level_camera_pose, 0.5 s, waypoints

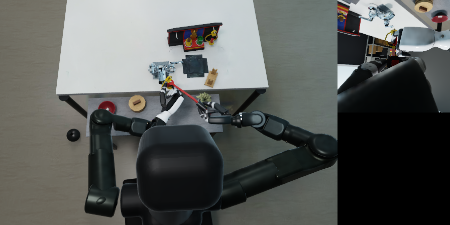R 137 911 317, -62 44 65, -68 12 -72, 21, tips -32 64 206, -23 102 200, -28 70 135, -50 80 129, -71 91 124. L 1 985 455, -8 -3 100, 98 15 9, 13, tips 14 67 212, 7 102 208, 19 64 148, 41 72 143, 64 83 142. Camera 1188, 0 95 30, 100 0 0
R534728329438544565432512428021t500500500i500500500m500500500r500500500l500500500 L500746364492497600598515509013t500500500i500500500m500500500r500500500l500500500

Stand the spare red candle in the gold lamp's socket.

R534728329438544565432511427000 L502749365493496600598516508000
